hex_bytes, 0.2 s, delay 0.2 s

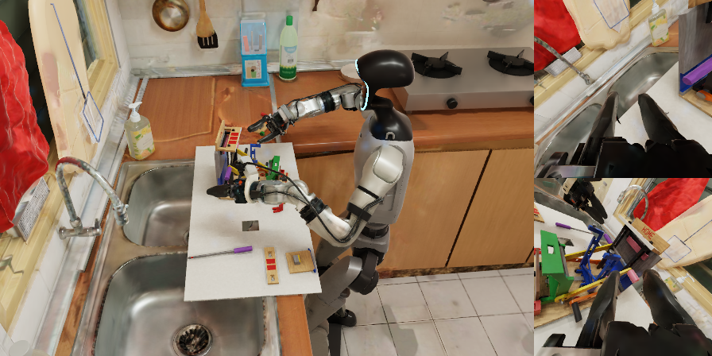R -32 781 1140, -75 9 -65, -58 -56 59, 31. L -131 783 893, -89 28 36, 46 47 76, 26. Camera 919, 0 64 77, 100 0 0

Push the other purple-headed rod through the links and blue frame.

82E7E07DD77F88A8CE9467867BD80887477A714A74
